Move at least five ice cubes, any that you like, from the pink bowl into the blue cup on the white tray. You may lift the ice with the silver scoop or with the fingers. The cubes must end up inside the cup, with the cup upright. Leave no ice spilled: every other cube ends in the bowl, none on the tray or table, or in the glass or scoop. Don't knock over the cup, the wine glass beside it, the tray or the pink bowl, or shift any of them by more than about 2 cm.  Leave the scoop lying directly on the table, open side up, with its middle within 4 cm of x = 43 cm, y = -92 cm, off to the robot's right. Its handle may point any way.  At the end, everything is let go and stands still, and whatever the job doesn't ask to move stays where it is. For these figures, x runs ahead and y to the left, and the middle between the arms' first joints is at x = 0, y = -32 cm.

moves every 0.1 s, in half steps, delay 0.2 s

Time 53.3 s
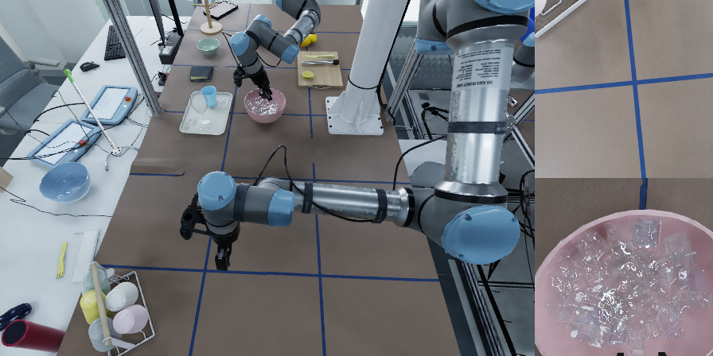C555 R505723522539591512502486599032 L473700325497600499512501599087

R514500497
R510502498
R506502500
hold
hold
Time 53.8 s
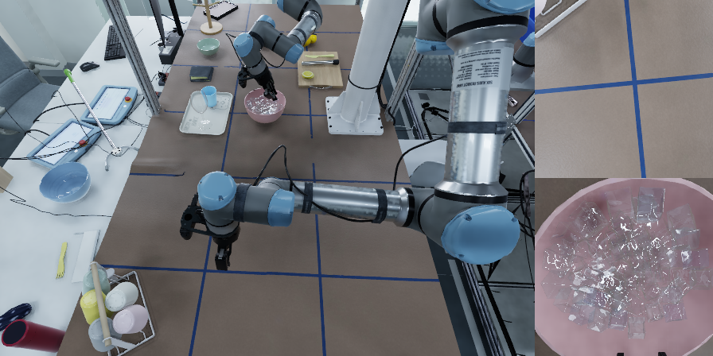C555 R508723522540591513502485599032 L473700325497600499512501599087

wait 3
R500508502498500498500
R504516502496498498500
R508522504494498496500
R510528506494496496500
R512532505494496496500
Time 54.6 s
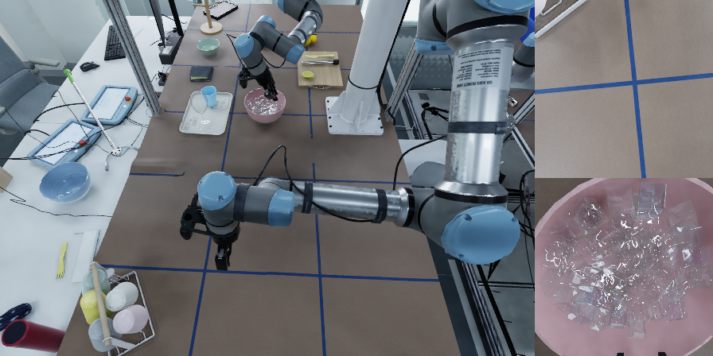C555 R509724522540591512502486599032 L473700325497600499512501599087

R514532505494496496500
R514534505496498496500
R514534505
R514534503
R516534503
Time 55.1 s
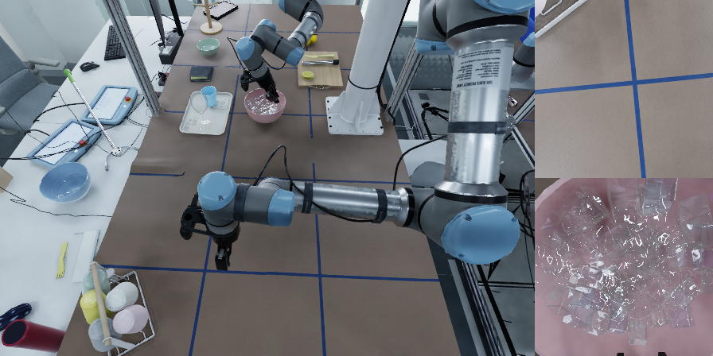C555 R511729523542590510500489599032 L473700325497600499512501599087

R516534503
R516534503
R514532503
R512530503
R510526504
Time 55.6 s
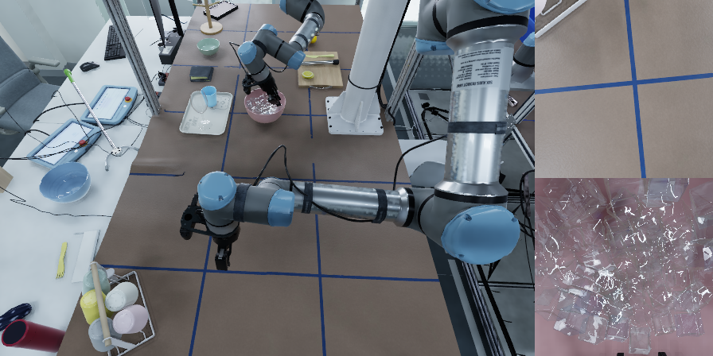C555 R513734523542590510500489599032 L473700325497600499512501599087

R510524504
R508520502
R508516502
R506512502
R504510502
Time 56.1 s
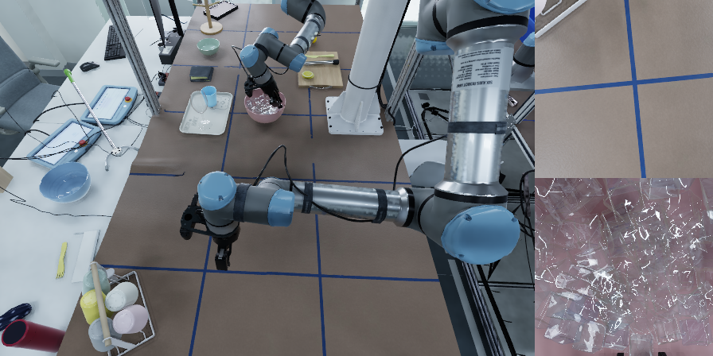C555 R515737524542590510500489599032 L473700325497600499512501599087

R502506500500500500468
R500504500500500500468
R500502500500500500468
hold
R500502500500500500478
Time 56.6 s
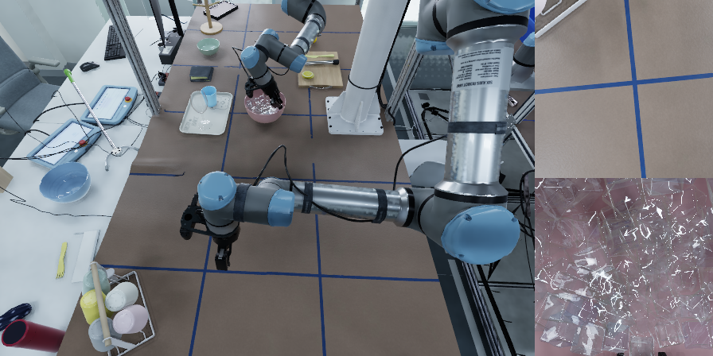C555 R515738524542590510500489599022 L473700325497600499512501599087

R500502500500500500478
R500502500500500500478
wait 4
R500496500
R500492500
R498484500
R496476500
R492466500
R488458499
R484452497
R482448495
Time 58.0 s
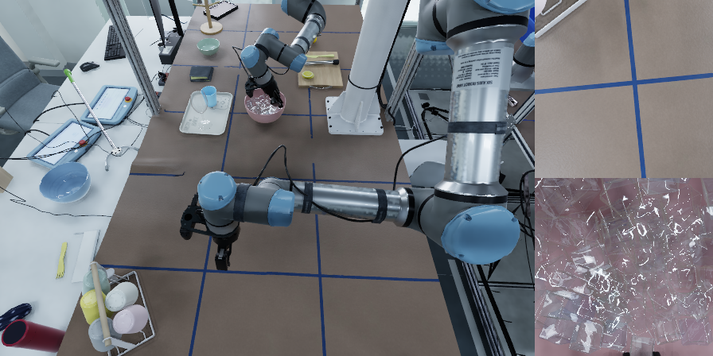C555 R515736524542590511500488599022 L473700325497600499512501599087

R480446495
R482454497
R484452497498500504490
R486452497496500508490
R486448497495500514490
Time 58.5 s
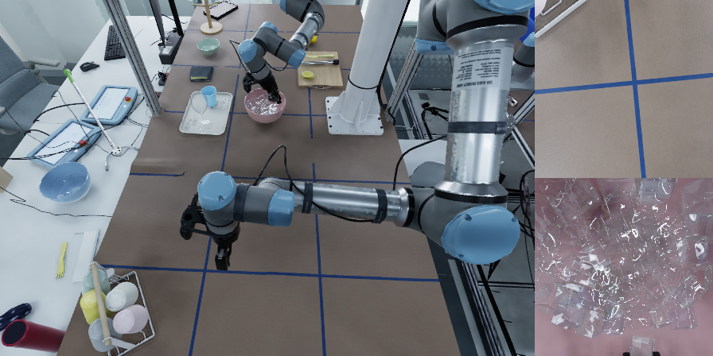C555 R513730524542590511500489599022 L473700325497600499512501599087

R486446497495500516490
R486448499495500518490
R486448501497502518490
R488460501497502514490
R490458500497502514490
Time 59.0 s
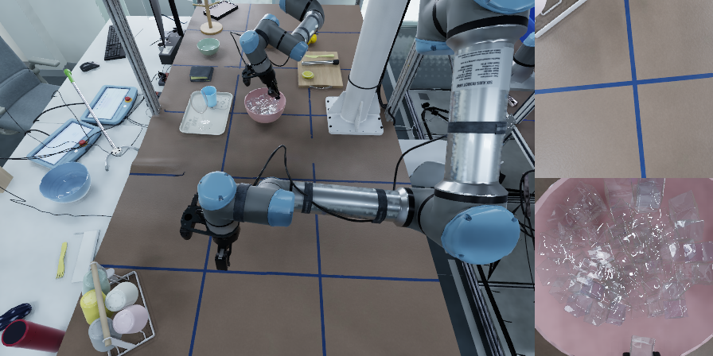C555 R511723523536593508500491600022 L473700325497600499512501599087

R492458502497502516490
R494454502497502516490
R494450502497500518490
R498450500497500518490
R498448500495500518490
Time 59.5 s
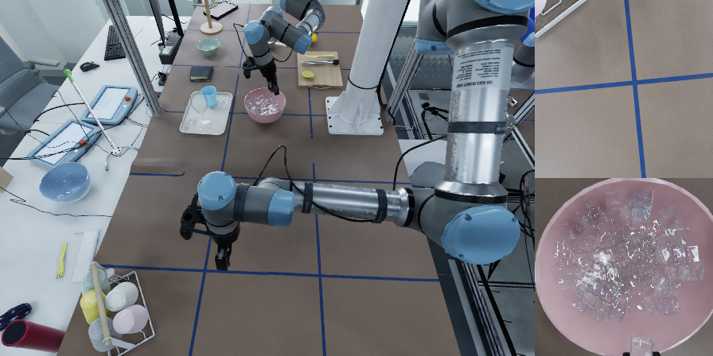C555 R510717523528596506502493600022 L473700325497600499512501599087

R500460500497500514490
R500472500496500510490
R500482500498500506490
R500490500
R500494500
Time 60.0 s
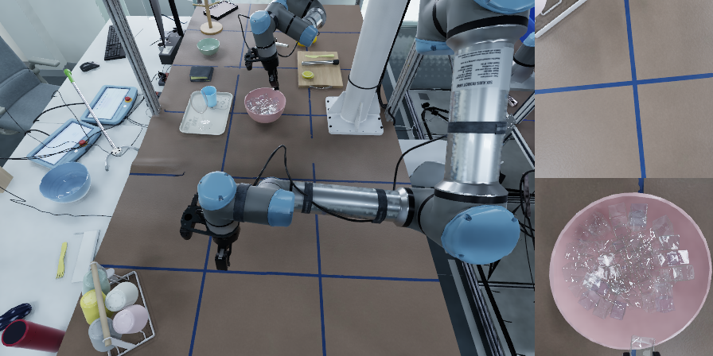C555 R509711523521598505502495600022 L473700325497600499512501599087

hold
hold
hold
hold
hold
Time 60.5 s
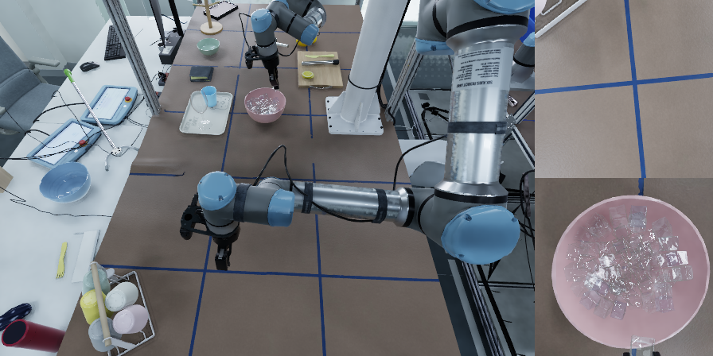C555 R509710523520598505502495600022 L473700325497600499512501599087

hold
R488504499
R456514496498498502490
R408526496496494506490
R348538497494488510490
R292546505493484512490
R243552520493480516490
R289540522493482512490
R268538541493480514490
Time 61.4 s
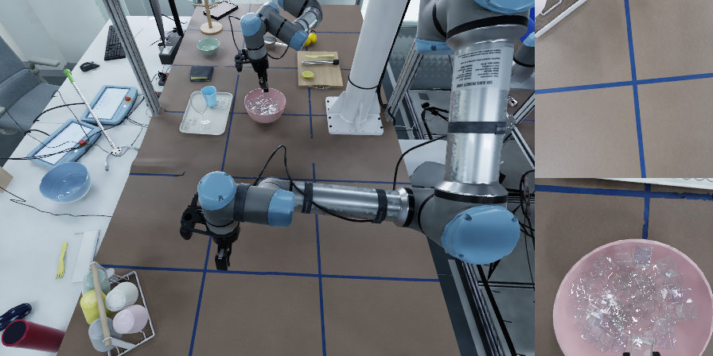C555 R490716523516599503497497600022 L473700325497600499512501599087

R255534561493480516490
R302524553495484514490
R287520572495482514490
R288512586497482514490
R290508598497480514490
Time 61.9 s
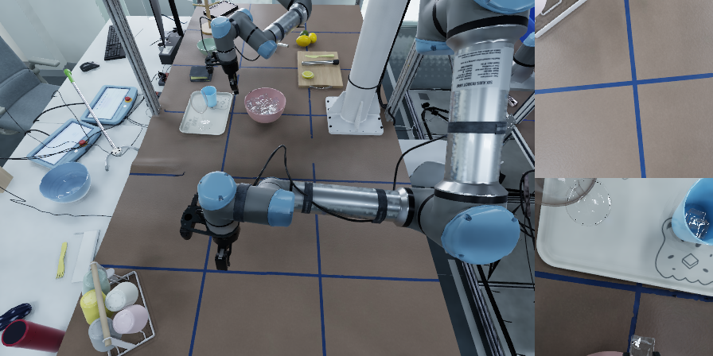C555 R457722530508600501488500599022 L473700325497600499512501599087

R308502597497482514490
R351498581499486512490
R400496557498490508490
R439494533498494506490
R467494518
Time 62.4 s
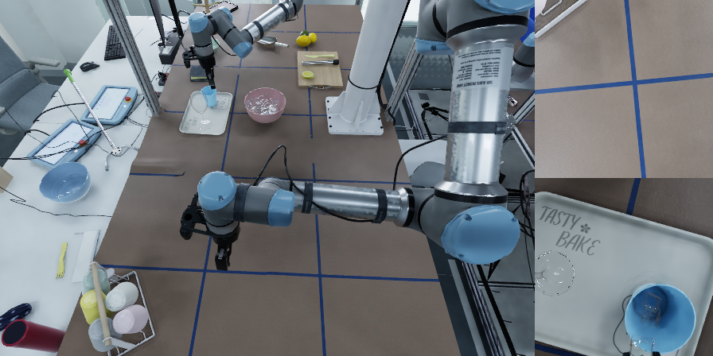C555 R430724543502600501479500598022 L473700325497600499512501599087

R482494507
R490494502
R494494500
R494496500
R496496500
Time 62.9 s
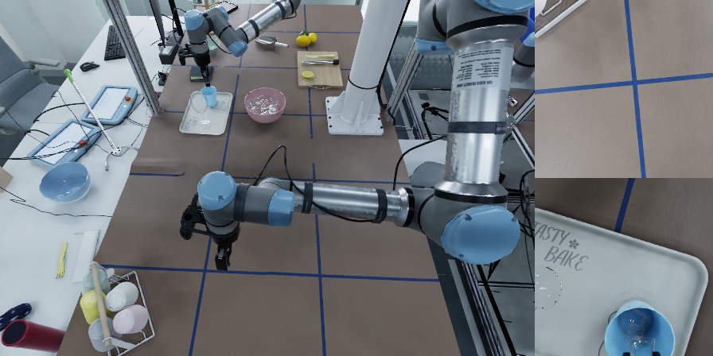C555 R426723546500600500478500598022 L473700325497600499512501599087

hold
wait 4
R498508498
R496516498
R492522498
R492528496
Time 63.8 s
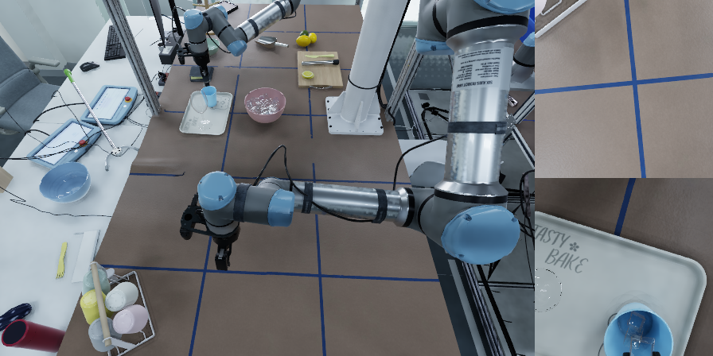C555 R425723546500600500478500597022 L473700325497600499512501599087

R494530496
R496532496
R498536496
R500540496
R502542496
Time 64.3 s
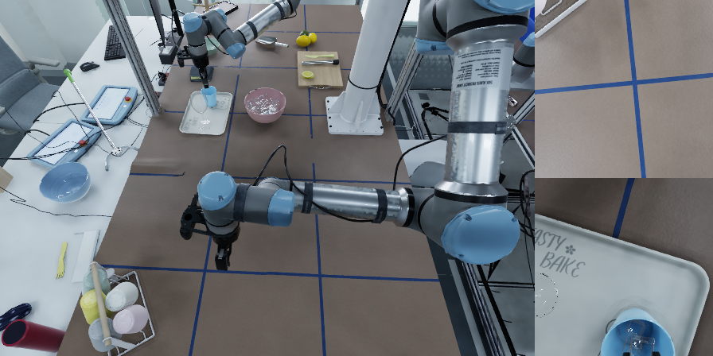C555 R423727546500600500478500598022 L473700325497600499512501599087

R502542496
R504540498
R504538498
R504532498
R504528498
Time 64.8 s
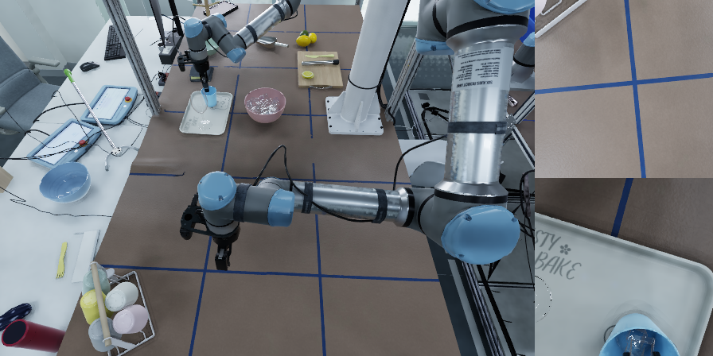C555 R423732546500600500478500598022 L473700325497600499512501599087

R504520496
R504516496
R504510496500500500514
R502508498500500500506
R502506498500500500506
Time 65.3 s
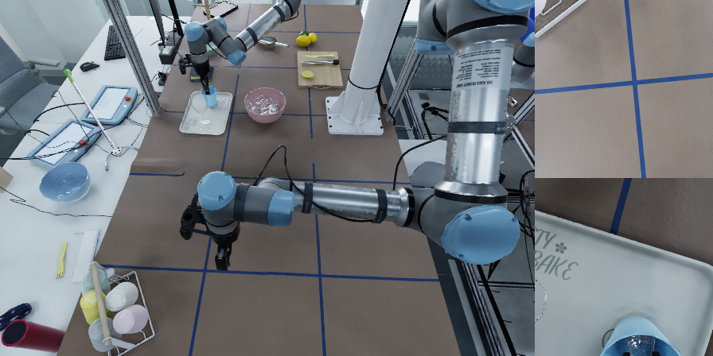C555 R423735546500600500478500598022 L473700325497600499512501599087

R502504498500500500506
R504504498
R504504498
R504504498
R504502498
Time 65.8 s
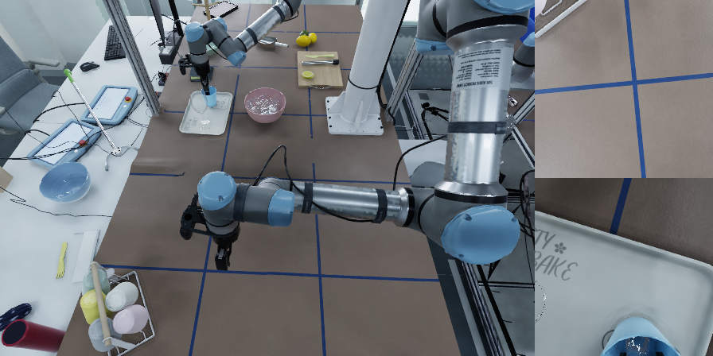C555 R423736546500600500478500598028 L473700325497600499512501599087

hold
hold
hold
R500502504
hold
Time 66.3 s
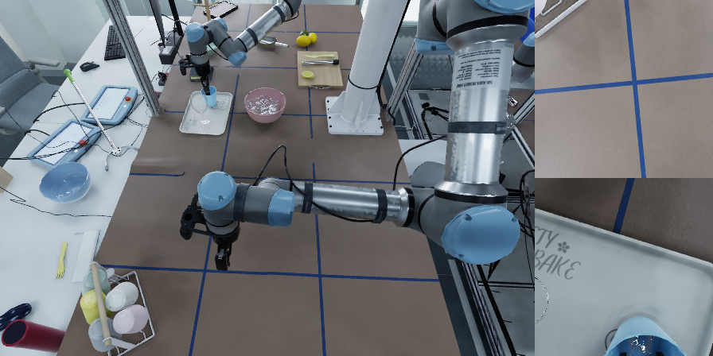C555 R424736545500600500478500597028 L473700325497600499512501599087

R498496502
R498488502
R498476500
R498466500
R496456502
R496462502
R496460502500500500505
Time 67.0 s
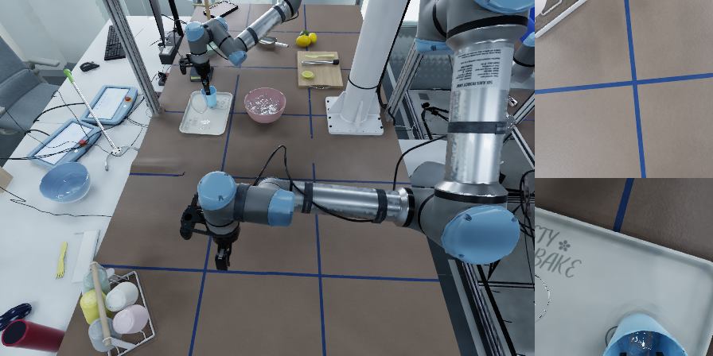C555 R424733545500600500478500598028 L473700325497600499512501599087

R496458502500500500505
R496454502500500500505
R496450502500500500505
R496450502
R496448502
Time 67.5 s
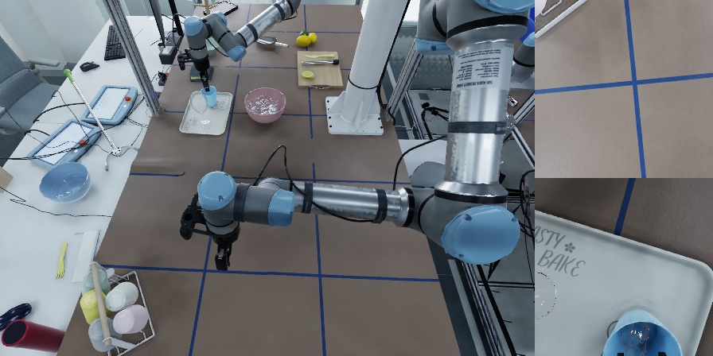C555 R424728545500600500478500598033 L473700325497600499512501599087

R496448502
R496448502
R496448502
R496448502
R496448502
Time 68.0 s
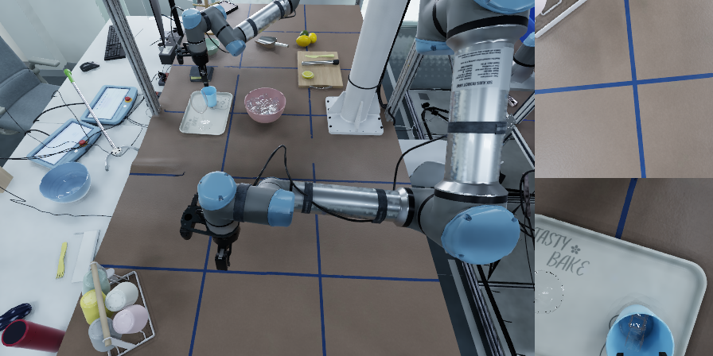C555 R424720545500600500478500598033 L473700325497600499512501599087

R496446502
R496446502
R496446502
R496448502
R496460502
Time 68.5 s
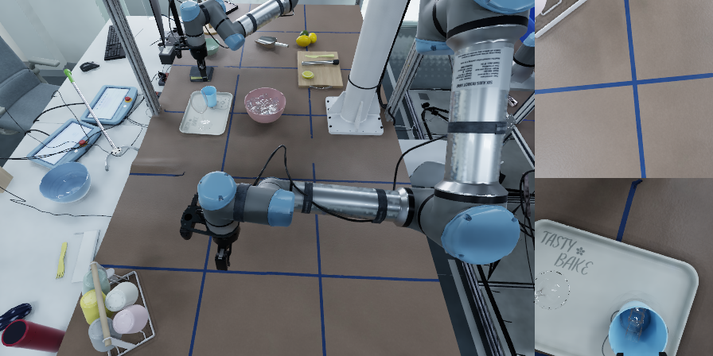C555 R424713545500600500478500598033 L473700325497600499512501599087

R496472502
R496480500
R496488500
R496492500
R496494498
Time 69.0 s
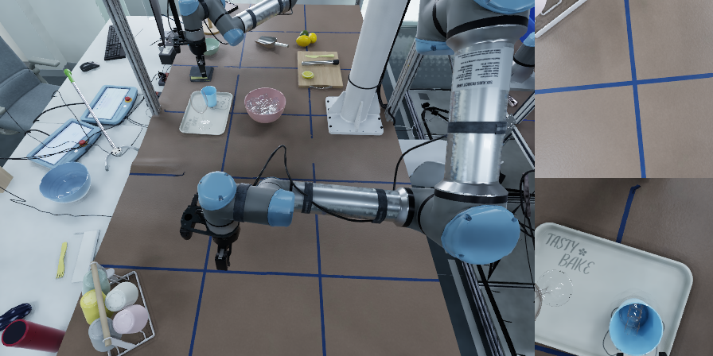C555 R424709545500600500478500598033 L473700325497600499512501599087

R498498498
hold
hold
hold
hold
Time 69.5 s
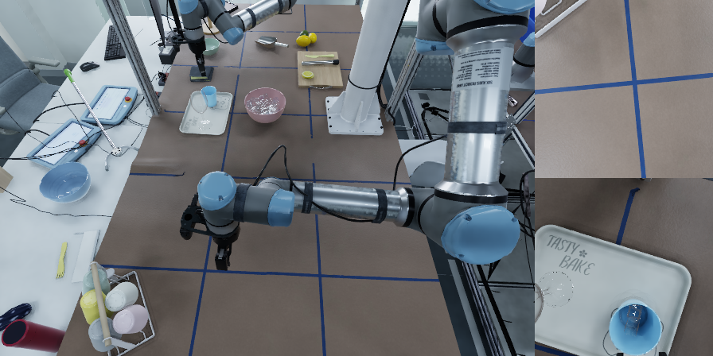C555 R423708545500600500478500598033 L473700325497600499512501599087

R514508493502500498500
R547524478508496494500
R600546455518492489500
R663568431527486483500
R724580416539480476500
R691566431533482480500
R727564432539478476500
R755554436543472474500
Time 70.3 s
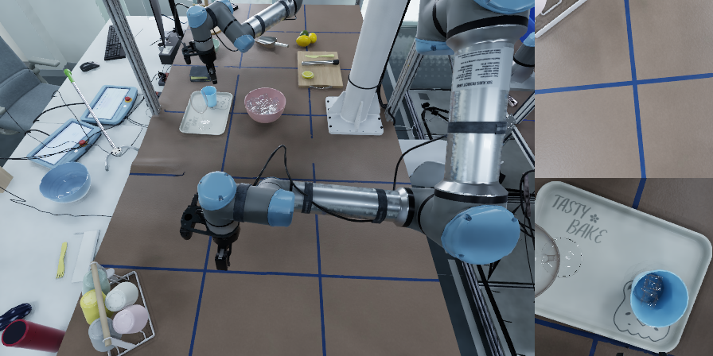C555 R444717537507599512472490595033 L473700325497600499512501599087

R710540452535478480500
R734530457539472478500
R743518469539468478500
R747508477541466476500
R730500486537468478500
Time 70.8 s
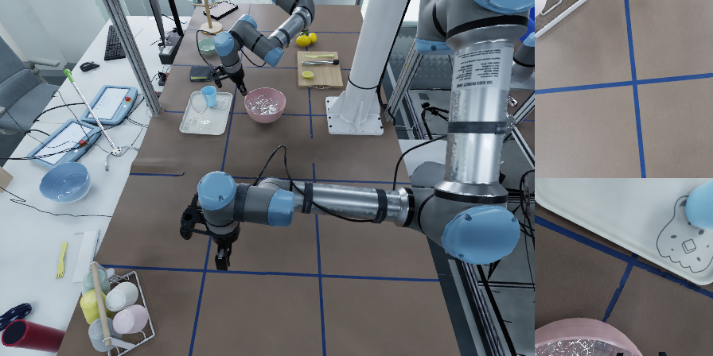C555 R477724529516593533459476588033 L473700325497600499512501599087

R680494492529474483500
R622492496520482489500
R572494499512488493500
R538496500506494498500
R520498499
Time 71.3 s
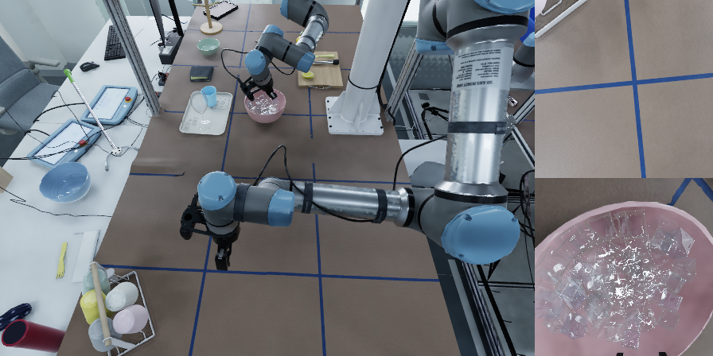C555 R505724527518585550445467577033 L473700325497600499512501599087

R510498500
R508498500
R504500500
hold
hold
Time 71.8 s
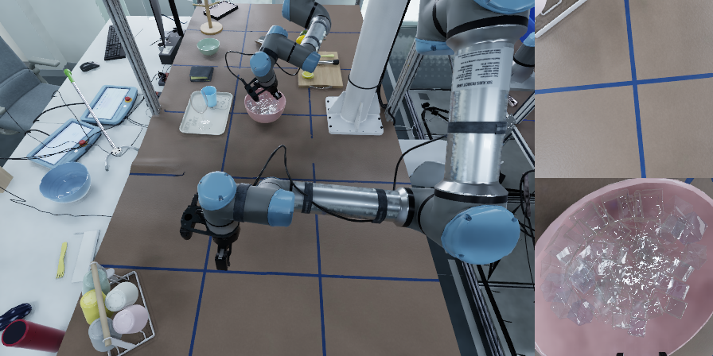C555 R507723527517584551444466575033 L473700325497600499512501599087

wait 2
R498502502500498498500
R492506504494494494500
R486510509486488491500
R477514515477480485500
R467516520467470481500
R461516522457462478500
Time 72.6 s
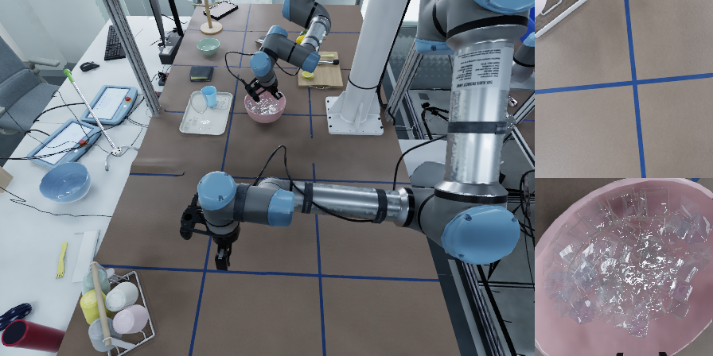C555 R506724528518585549440470574033 L473700325497600499512501599087

R455512526449452476500
R451506530443444477500
R451496534437436479500
R452486538435430481500
R456476540433426485500
